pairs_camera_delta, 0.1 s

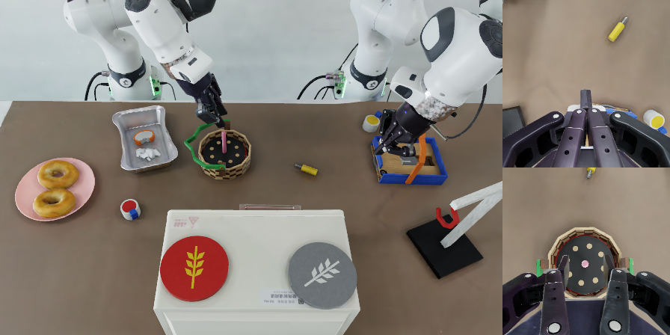R -76 -126 987, 40 57 72, -7 80 -60, 40. L 303 -41 914, -28 50 82, -22 -87 45, 0. Camera 887, 3 -59 -80

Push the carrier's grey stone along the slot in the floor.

R: position x=+0 y=+0 z=+0 rotation rx=+0.1 ry=+0.0 rz=+0.1 grip=+1 | L: position x=+87 y=-13 z=-10 rotation rx=+4.3 ry=-9.2 rz=-21.7 grip=-1
